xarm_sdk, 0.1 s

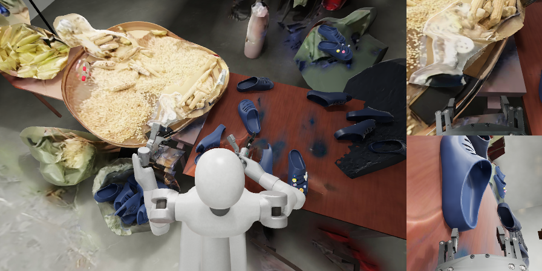R 537 -243 81, 89 -38 -24, 7 -41 91, 60. L 462 317 203, 78 -22 -58, -27 -96 0, 70. Camera -155 39 1390, 47 3 -88, 3 -100 -2
right.set_servo_cartesian([536.8, -242.9, 80.9, 104.8, -19.8, 61.6])
right.set_gripper_position(723)
left.set_servo_cartesian([461.9, 316.7, 202.8, -179.6, -54.5, -16.2])
left.set_gripper_position(850)

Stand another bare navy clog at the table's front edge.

right.set_servo_cartesian([486.0, -228.8, 95.8, 101.6, -16.5, 71.1])
right.set_gripper_position(459)
